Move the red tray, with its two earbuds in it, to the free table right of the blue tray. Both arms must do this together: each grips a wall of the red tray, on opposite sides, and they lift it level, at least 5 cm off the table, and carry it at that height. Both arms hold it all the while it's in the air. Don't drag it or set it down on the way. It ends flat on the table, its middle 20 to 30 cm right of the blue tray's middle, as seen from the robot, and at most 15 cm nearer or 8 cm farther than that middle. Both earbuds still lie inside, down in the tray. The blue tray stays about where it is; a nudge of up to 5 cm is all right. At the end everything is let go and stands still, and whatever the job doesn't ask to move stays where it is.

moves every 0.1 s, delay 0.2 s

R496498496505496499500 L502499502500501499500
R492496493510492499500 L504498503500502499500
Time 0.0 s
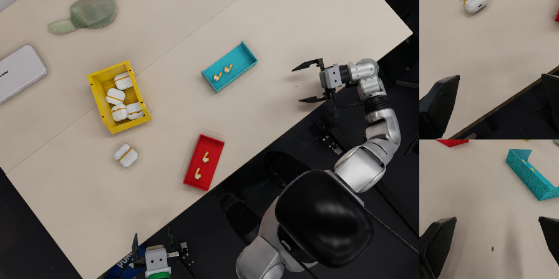C587 R560730303408536483475481595082e608704266 L462729203478555581597521512082e517698158

R486493487518487498492 L508497507499504498500
R483491484522484497492e509488503 L510495509499505498500
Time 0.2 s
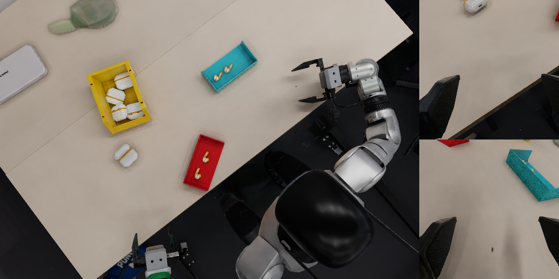C587 R559729301410538481470475592081e608704266 L463729204479555581597521512082e517698158

R481490482525482497490e510485504 L512495510500506497500
R480491481525480497494 L512495510500506497500
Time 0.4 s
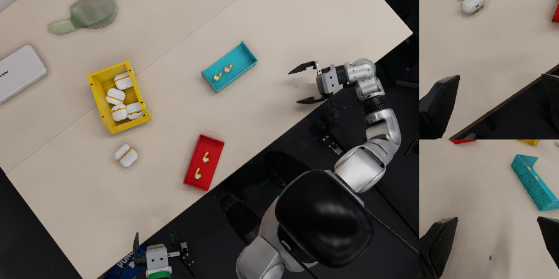C587 R557728300411541479464466587075e609703266 L464729205481556581598520509082e517697157

R478492480525481498491 L512496510500506497500
R480492482525481497494 L512496511500506497500
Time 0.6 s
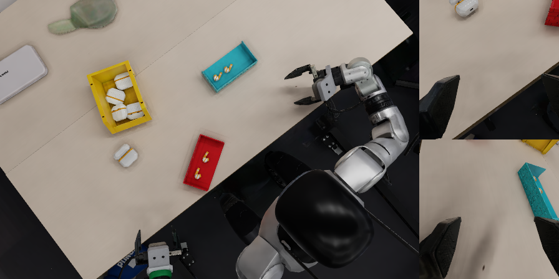C587 R552726296416548475451453573069e611701267 L466728206485557581598518505082e517696157

R480492482526481497492 L512496510500506497500
R481493483525481497494 L513496510500506497500
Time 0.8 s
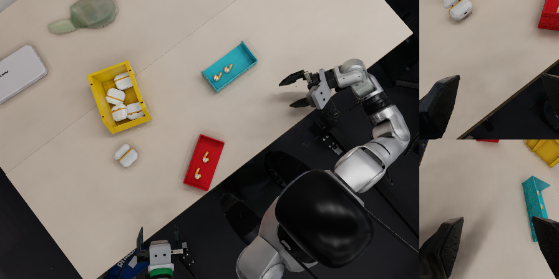C587 R550725293419552473445446563065e611700267 L467728208487557581598517503082e517696157

R480494483525481497492 L513497510500506497500
R481495483526481497494 L512497510500506497500
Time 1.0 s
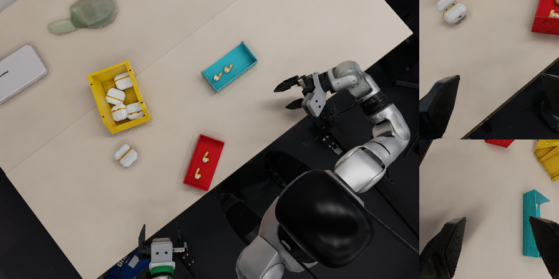C587 R546724290423557472438438548061e610700268 L469727209491558581599516500082e517695157

R481496483526481497492 L512498510500506496500
R481497483525482497494 L512498510500506496500
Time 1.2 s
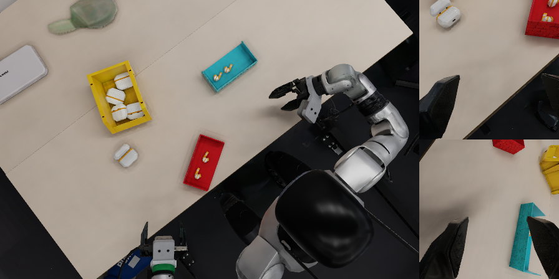C587 R543723287427562472432433531056e609700269 L471727211494558581599515497082e516695157

R481498483525482497492 L513498510500506496500
R482499483525482497494 L513498510500506497500
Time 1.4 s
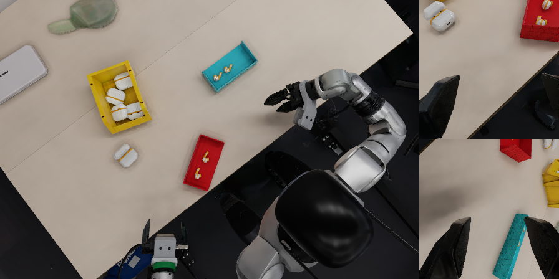C587 R539722284431567474429431512051e607701271 L473727212497558581599513494082e516695157

R482500483525482496492 L513498510500506497500
R482500483525482496494 L513499510500506497500
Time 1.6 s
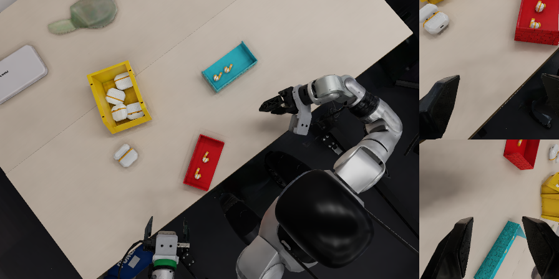C587 R536722281434572477427432494046e605701273 L474727213501559581599511491082e515694157

R482501483524482496492 L512500510500506497500
R482502482524482496494 L512500510500506496500
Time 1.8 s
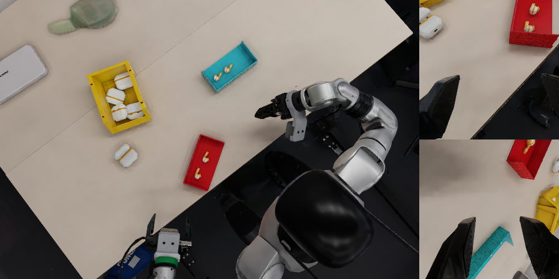C587 R532721278439577483428437471040e601702276 L477727215505559580599510487082e515694157

R482504482524482497492 L513500510500506496500
R482504482524482497494e474497517 L513500510500506496500
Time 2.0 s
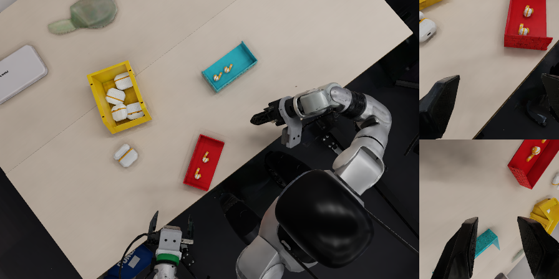C587 R530721275441580486430442458037e598702278 L478727216508559580598509484082e514694157

R482505483524483496495e471494517 L513500510500506497500
R483506483525483496500 L512501510500506497500
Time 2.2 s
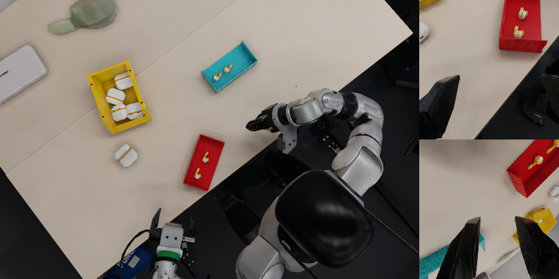C587 R526721272443582492436449443032e593702281 L480727218511560579598506481082e513694157

R482507482524483496500 L513502510500506497500
R482507482524482496500 L513502510500506496500
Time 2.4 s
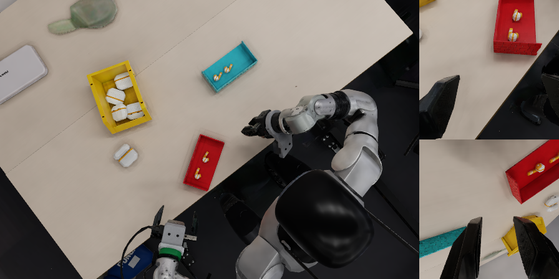C587 R523722270445584499441461429030e588701284 L482727219515560579597505478082e512694157

R482507484525482496500e459493509 L513502509500506496500
R483508485525482496500e459489507 L513502509500506496500
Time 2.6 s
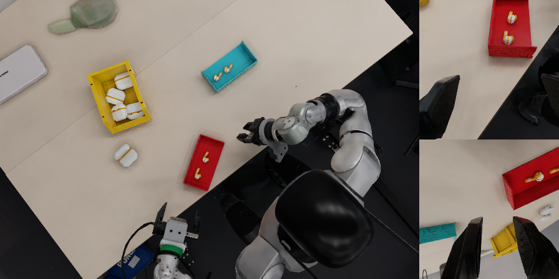C587 R519722266446584505449472418030e581702285 L484728221518560578597503475082e512694158

R486508488521486496500 L511502508500505497500
R489508489516489497500 L509501507500504498500
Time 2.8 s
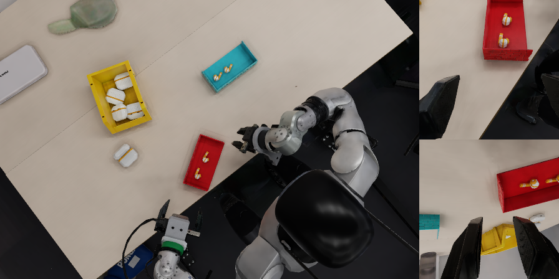C587 R516723264447584512459487410030e574700286 L485728222521560577596502472082e511694158

R494504496510494498500 L506501505
R496501500505498500500 L504500503
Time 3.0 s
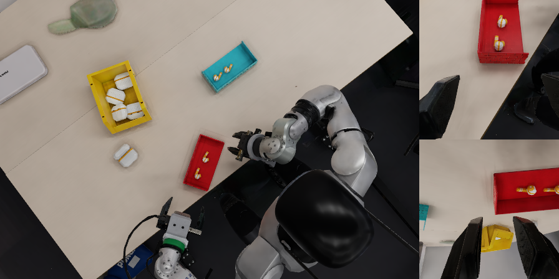C587 R514725261448584515466496406030e569699287 L487729223524560577595500470082e510694158

R498499500 L502500502
R497498501 L501499501
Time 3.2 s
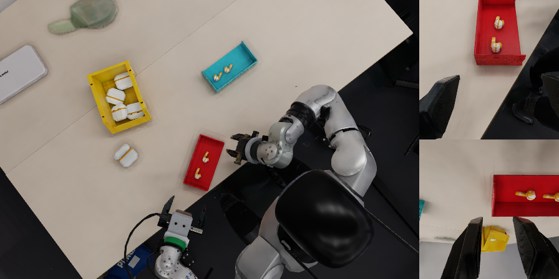C587 R514725261448584517468500405030e567699287 L487729223525559576595500469082e510694159

R497498501
R497498501
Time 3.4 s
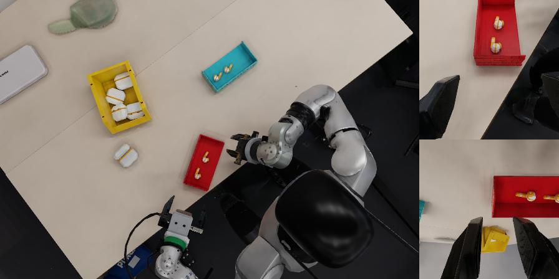C587 R514725261448584517468500405030e567699287 L487729223525559576595500469082e510694159

R497498500
R498498500
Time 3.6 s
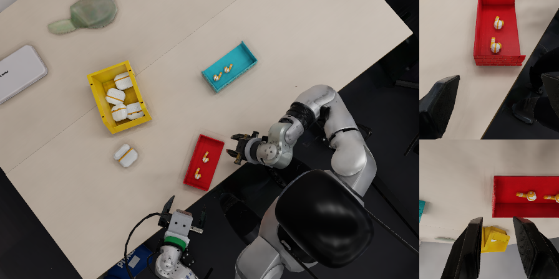C587 R514725261448584518468500405030e567699287 L487729224525559576595500469082e510694159

hold
hold
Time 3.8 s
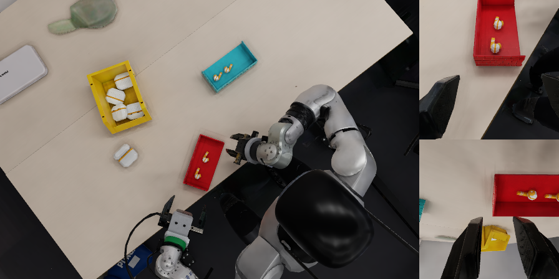C587 R514725261447583518468500405030e567698287 L487729224525559576595500468082e510694159

hold
hold
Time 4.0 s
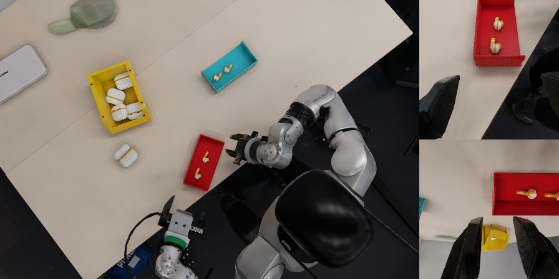C587 R513725261447583518468500405030e567698287 L487729224525559576595500468082e510694159

R496511502 L505508507
R491521503 L509516514
R488527505 L508517514
R488525505e498502498 L506514509
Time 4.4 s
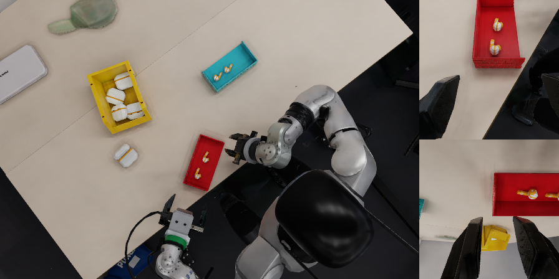C587 R512728262448583518467500406030e567699286 L489730226526558577595500468082e509696159

R490521505e497499500 L505513509
R491518504 L505513513
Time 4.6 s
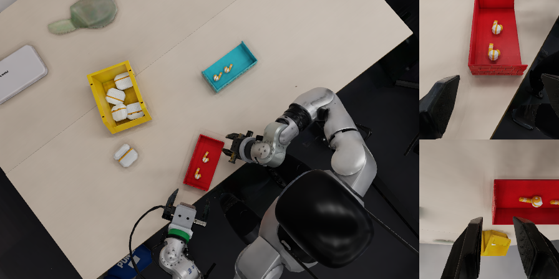C587 R510732262448583518468500405030e567700285 L490732228526558577595499468082e509697160

R494513504 L506514514
R495509502 L506514512
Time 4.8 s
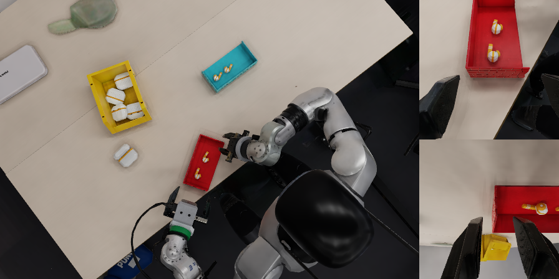C587 R508736263448583518467500405030e566700285 L491735231526558577595500468082e508699162

R497505501 L504511508
R498503500 L502508505
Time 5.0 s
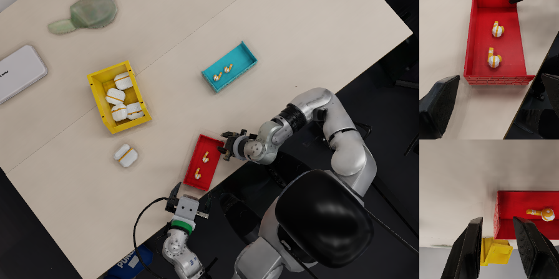C587 R507738264448583519467501405030e566701285 L492736234526558577595499468082e508700163

R500502499500500500494 L500505501499500500494
R500501499500500500494 L500504500499500500494
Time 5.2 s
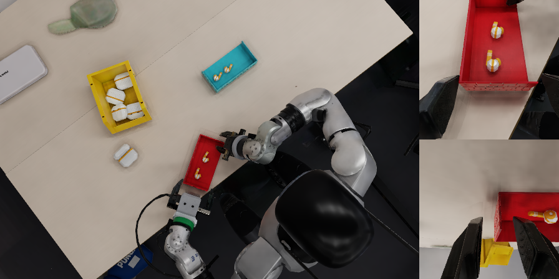C587 R507738264448583519467501405029e566701285 L492737234527558577595499468081e508701164

R500501499500500500488 L500502500499500500488
R500500499499500500488 L500502500499500501488
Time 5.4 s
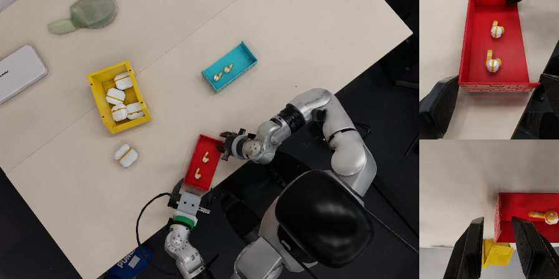C587 R507738264448583519467501405025e566701285 L492738234527558577595499468077e507701164

R500500499500500500488 L500502499499500501488
R500500500500500500491 L500502499499500501494
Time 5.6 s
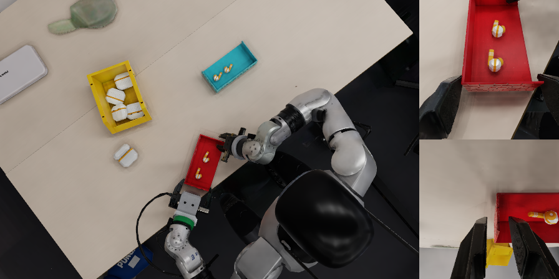C587 R507738264448583519467501405014e566701285 L492738235527558577595499468074e507701164

R500500500500500500493 L500502499499500500494
R500500500500500500495 L500502499500500500494
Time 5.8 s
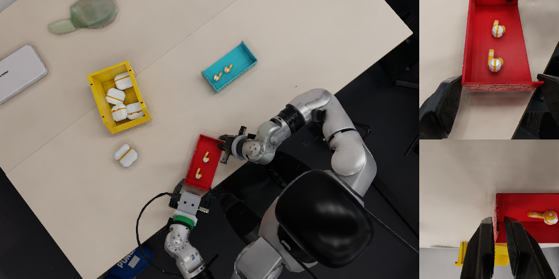C587 R507738264448583519467501405008e566701285 L492738235527559577595499468074e507701164

R500500498499500500495 L500502499500500500504
R500500498
